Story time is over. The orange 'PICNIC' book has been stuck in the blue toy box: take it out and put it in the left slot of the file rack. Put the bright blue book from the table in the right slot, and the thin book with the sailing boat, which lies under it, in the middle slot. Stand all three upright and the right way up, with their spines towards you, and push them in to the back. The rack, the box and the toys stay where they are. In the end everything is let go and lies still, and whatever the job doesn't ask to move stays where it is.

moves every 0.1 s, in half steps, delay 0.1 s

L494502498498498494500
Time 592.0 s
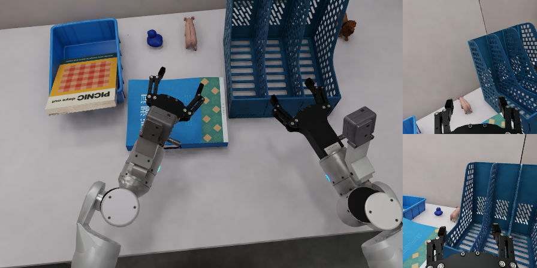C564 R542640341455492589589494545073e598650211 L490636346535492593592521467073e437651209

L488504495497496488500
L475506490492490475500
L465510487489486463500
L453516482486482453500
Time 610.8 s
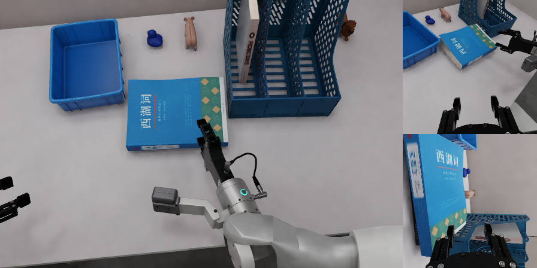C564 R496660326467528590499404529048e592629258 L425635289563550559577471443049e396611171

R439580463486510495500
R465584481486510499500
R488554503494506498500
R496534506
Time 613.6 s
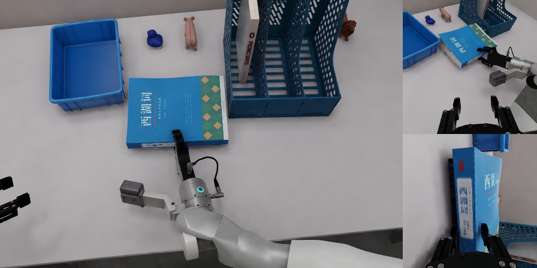C564 R484680333476537590498407538037e570639252 L425635289563550559577471443049e396611171

R500492496506500500490
R501486492512500501490
R502480480522500500465
R500474472532500501467
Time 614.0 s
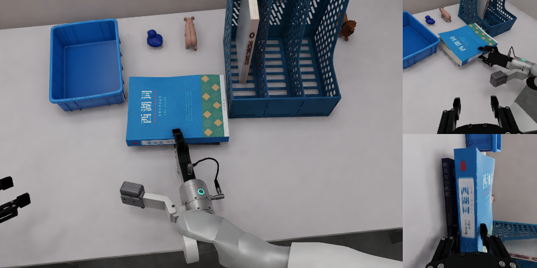C564 R485677333476529592499405530033e570641250 L425635289563550559577471443049e396611171

R498482450530494502469
R499488432528488502471
R519490411520474502471
R538496397510462503471
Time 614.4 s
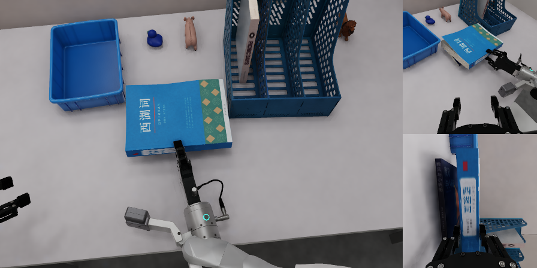C564 R486673323470509595499400509030e576644243 L425635289563550559577471443049e396611171

R560500396504460500490e641486469 L507504509500498500500
R568496399504462500490e635472465 L517510517498496502500
R579500410500474502490 L539520537498490506500
R587500419500482502490 L556528555497486510500
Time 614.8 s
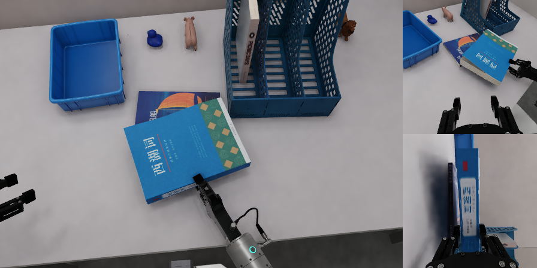C564 R499673304447506585497400506030e601641238 L427636292560551561579471446049e396612173

R590500425502488502490 L573534564497484510507
R594502427502494502490 L579536570497482512507
R598506434 L585536571497482512507
R600506434 L584534573499482512500
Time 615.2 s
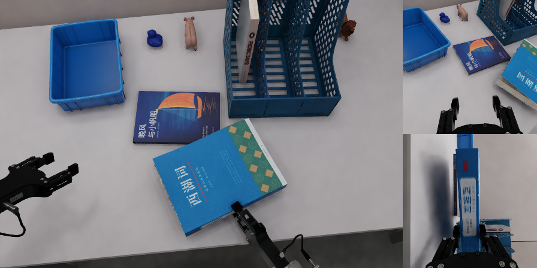C564 R519674290442505581498400504030e619632229 L439644306546557568588477459055e396616182

R601508438500502500490 L584534573499482512505e539578589
R603510438500504500490 L588532575499482510500e560592597
R603510438500504502490 L590528577499482508506
R603508438 L586530577499482510500
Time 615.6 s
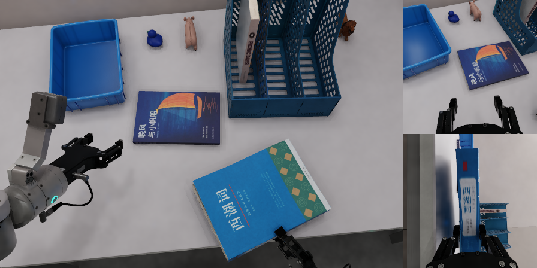C564 R540676278443504582498400503030e631623221 L454653321529562573596485475061e405629199

R582514450500504500490 L586532577497482510506
R561522459 L586534577497480510500
R531526468502500502490e498508470 L584534577497480510505e595524592
R516532477e492520471 L584536575497482510500e591508588
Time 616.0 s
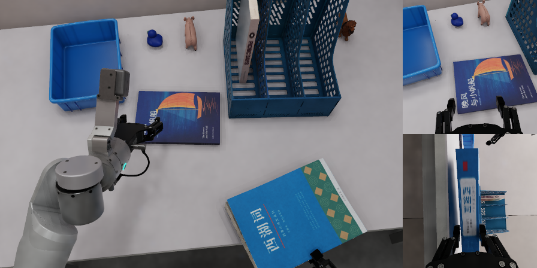C564 R555679269444503583498400503030e635618216 L469660336512565575599493490067e424641217

R507528485 L569532566497484510500
R505522486502502502490 L562528555497486508500
R501512492 L539518537500490506500
R500508494 L526510524500494504500
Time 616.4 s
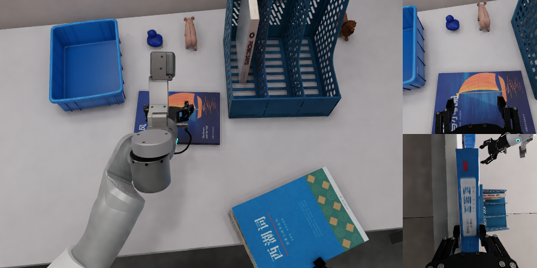C564 R557683266445501583500400500030e634621212 L482666348499566575600499502069e440642231

R500506498 L507506511
R500504498e501502486 L504502504
R500504498e501500486
R502504496
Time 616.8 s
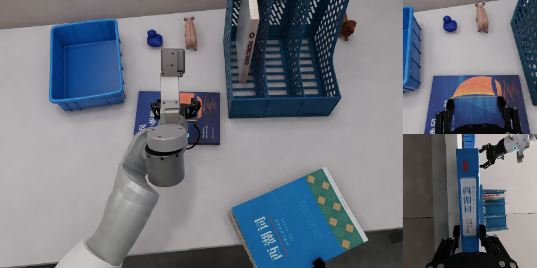C564 R557684266445500583500400500030e633621211 L484667350497566575600500504069e444642233

R500504496
R500504498
hold
hold
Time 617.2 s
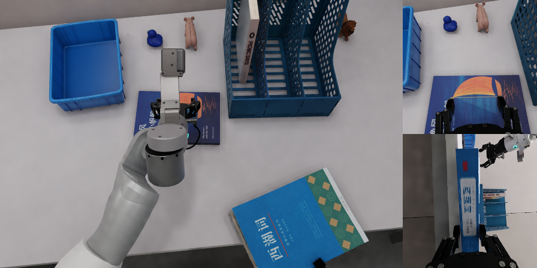C564 R557684266445500583500400500030e633621210 L484667351497566575600500504069e444642233

hold
hold
hold
R500502498500500500519 L499504510
R500500498500500500519 L500510520
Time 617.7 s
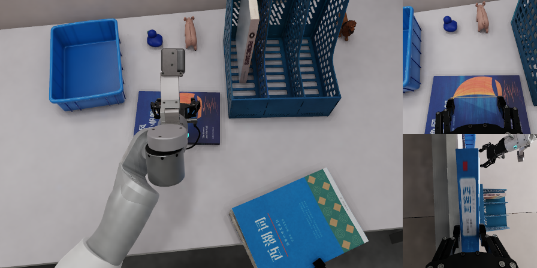C564 R557684266445501583500400501031e633622210 L484667351497566575600500504069e444641234

R494500506500504500516 L502524544500504500500
R485498513502510500500 L503534562500506500500
R474496522502516500500 L496540574498504500500
R470496526502520502500e474534474 L498540578498504500500
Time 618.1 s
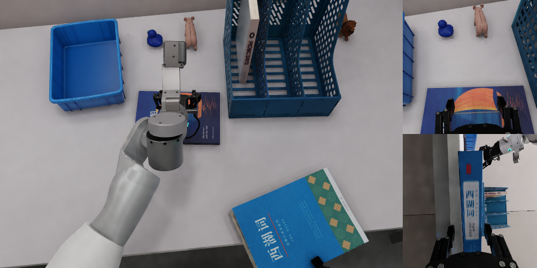C564 R555685267449501586499400501047e631624209 L485673361499566575600500501069e446637240

R470494528502520502500e470538470 L496542570500504502500
R472496526502522502500 L497542558
R476494520502518500500 L497540534
R483496517502514500500 L499536516
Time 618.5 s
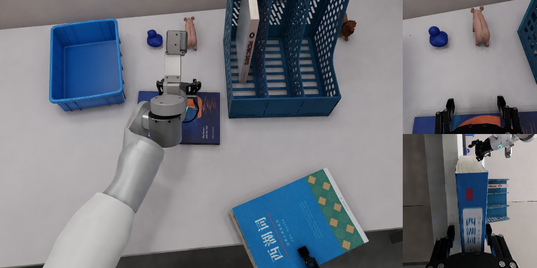C564 R549684272461500592500400500047e626631205 L485681374501566575600500499069e452630248

R493498509502506500460 L498530502
R498498504500502500460 L500522496
R502498502500500500466 L500512496
R502500502500500500471e499500490 L502508496
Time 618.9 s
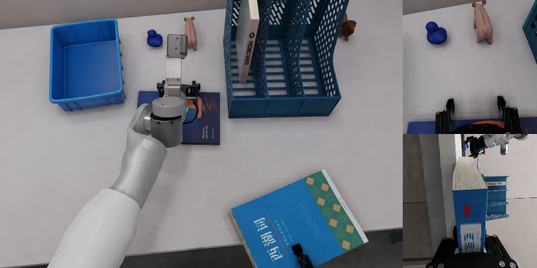C564 R547684273465500594500400500030e623633204 L484685375500566575600500499069e454628250

R502500502500502500471e499500490
R504500502500502500471
hold
hold
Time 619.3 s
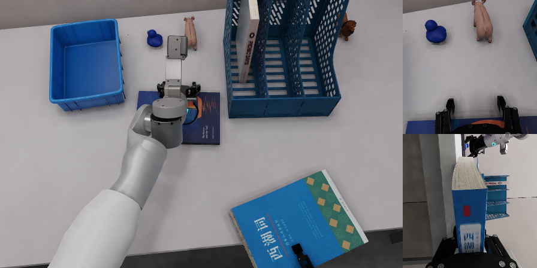C564 R547684273465500594500400500030e623634203 L484686375500566575600500499069e454628250

hold
hold
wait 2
R500488504500500502490 L501500486
R499474508498500506490 L500500474
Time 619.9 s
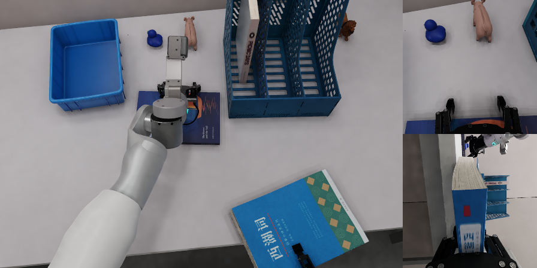C564 R547684273465500594500400500030e624633203 L485686374501566575600500499069e454629249

R499446516497500516490 L494502445496500500500
R498420522496500524490 L492502423490498499500
R503398536499502538490 L496506405490498499500
R512388549498504550490 L498506398492496499500
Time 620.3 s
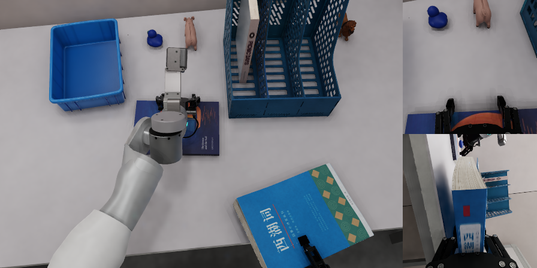C564 R549675277466502594512401506030e628628204 L484685363500569573600501500069e447636241

R521380558499506558490 L498506396496496500500
R525376560499508560490e520472496 L500506394498496498500
R525382564499508562490e515480493 L498508394
R527388566499508562490 L501508392498496500500
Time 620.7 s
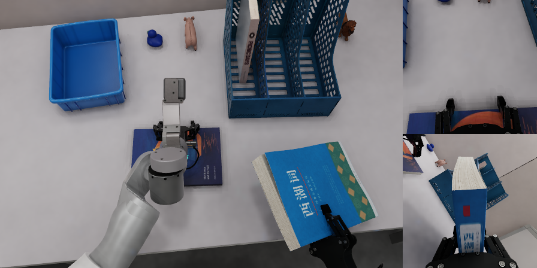C564 R554656288472495596550414510030e633622205 L484685343497570572600500503069e441645226

R527400570499508562490 L501506392
R526406574501508560490 L505508392496496498500
R528416580501508560490 L502508396
R527422584501508562490 L504506398498496500500
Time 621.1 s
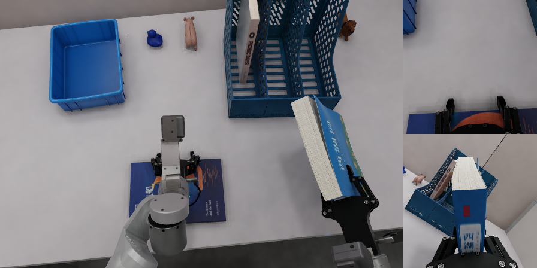C564 R560641303482491598582444510030e633621206 L484685322495570571600500507069e438651211

R525430584501508560490 L503506408e500514420
R525434584503508558490 L507506414498498500500e506512424
R522444572504508548490 L505506438
R519450560503506538490 L503504458
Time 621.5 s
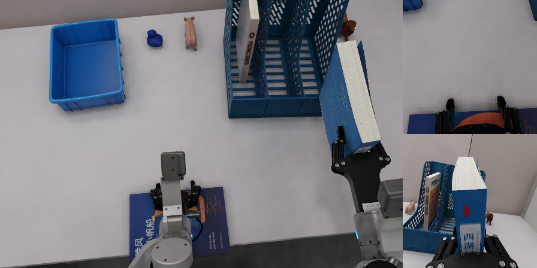C564 R566633319492490599598483506030e630626210 L485686305493570571600500509069e437653197

R513460539504504526490 L500502480
R508466525507504517490e484518505 L501504492e513506485
R501476512505500508490e488514499 L498504496e515506489
R500480506 L500504496
